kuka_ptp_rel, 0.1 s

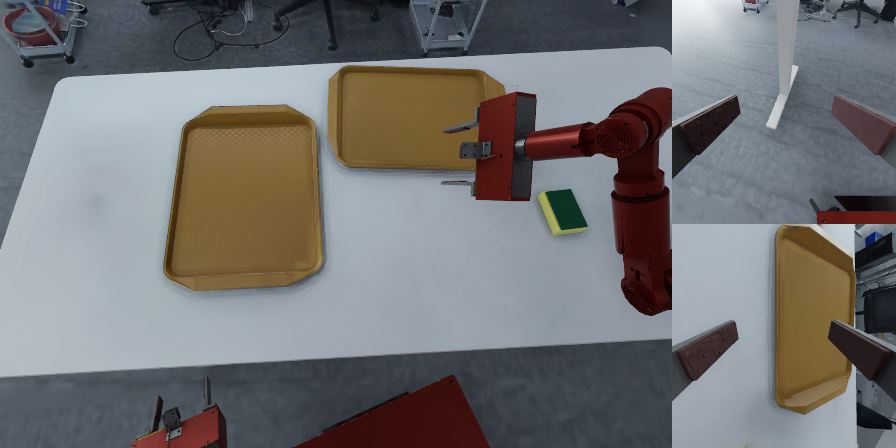R joints 158 -84 -101 -68 19 98 -62, 675 -256 130, 57 15 -81, 80 -32 50, 93. L joints -68 -90 103 -105 20 37 -22, 489 395 -164, 75 -1 -66, 1 -100 2, 94. Torso joints 583. Base. Camera 373 130 711, 38 -19 -90, -37 -93 4

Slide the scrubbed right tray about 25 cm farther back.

END
